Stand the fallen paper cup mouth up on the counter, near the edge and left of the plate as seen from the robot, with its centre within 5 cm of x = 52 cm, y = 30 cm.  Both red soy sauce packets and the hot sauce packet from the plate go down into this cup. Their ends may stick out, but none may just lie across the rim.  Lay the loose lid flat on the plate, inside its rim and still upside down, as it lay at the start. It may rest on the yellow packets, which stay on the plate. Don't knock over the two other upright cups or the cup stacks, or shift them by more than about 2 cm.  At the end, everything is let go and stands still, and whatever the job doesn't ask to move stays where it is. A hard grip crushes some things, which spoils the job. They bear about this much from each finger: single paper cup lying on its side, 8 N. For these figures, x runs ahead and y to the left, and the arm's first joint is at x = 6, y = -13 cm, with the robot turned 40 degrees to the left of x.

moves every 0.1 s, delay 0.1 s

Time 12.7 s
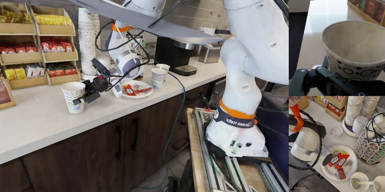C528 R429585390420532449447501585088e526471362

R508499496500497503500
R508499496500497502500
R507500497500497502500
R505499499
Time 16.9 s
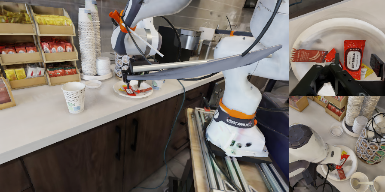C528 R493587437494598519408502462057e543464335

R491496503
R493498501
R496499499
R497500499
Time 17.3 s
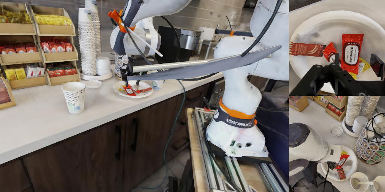C528 R491586438493597521408502461057e543464335

R498500499
R499500498
hold
hold
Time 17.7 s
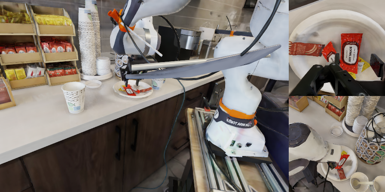C528 R490586438492597521408501461057e543464335

hold
hold
hold
hold
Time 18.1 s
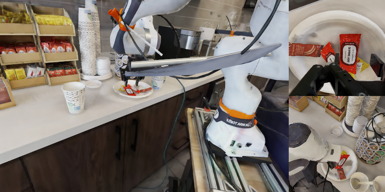C528 R490586437491598520408500461057e543463336

hold
R501507502
R501513503
R501524503
R500531502
R498528502
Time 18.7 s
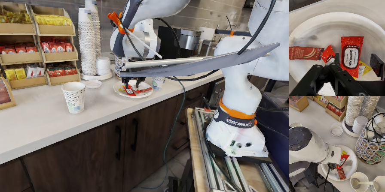C528 R491593437491598520408500461057e540464338

R497522502
R497515503
R498512502500499499500
R501511500
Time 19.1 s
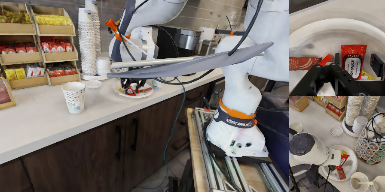C528 R490597437491598520408499461057e537466340

R503511498499499497500
R505512496499499497500
R506512495499499496500
R506511496499500497484
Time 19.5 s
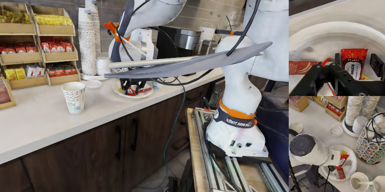C528 R491599436491598519408500460057e537466341

R505509497499500497484
R506509497499500497486
R506509494498500497495e496506496
R506510493497500497500
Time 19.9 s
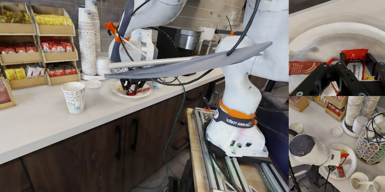C528 R491598437491598520408500460041e537466341

R506510493497500497500
R506510493497500497500
R506510493497500497500
R506510493497500497500
R506510493497500497500
R506510493497500497500
R503504498499500498500
R500499503500501499500
R501487502498501499500
R502476501496502499500
R496453494490504499500
R490434485485507500500
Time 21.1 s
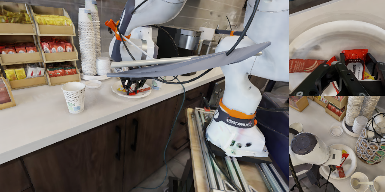C528 R491594437493598516408500460041e539464341

R474428469479510501500
R461431458475512501500
R452437452472513499500
R449440451471513498500
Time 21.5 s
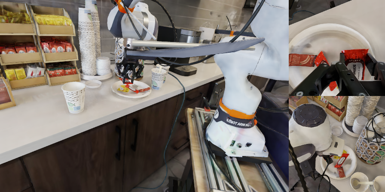C528 R482576427492599493405491469041e545458342

R447440452471513496500
R448439455471513495500
R447441455471512493500
R446443454470512491500
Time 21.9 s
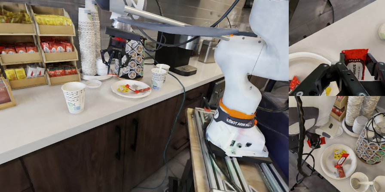C528 R466560411492593464403485483041e545455351

R443451450470511490500
R441460448470511489500
R445476449474510488500
R449492453477508486500
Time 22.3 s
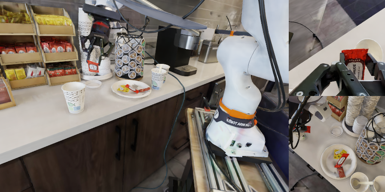C528 R449545396490576436401485497041e539458362

R458506461482506486500
R464514467485504485500
R474517476490503486500
R481516482493502487500
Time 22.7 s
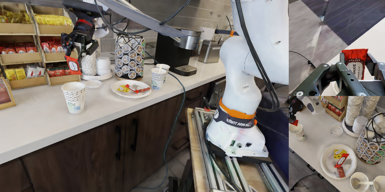C528 R437544385491563423401491504041e532463366

R490513489497501489500
R496511494499501490500
R499509496500501491500
R501509496500501491500
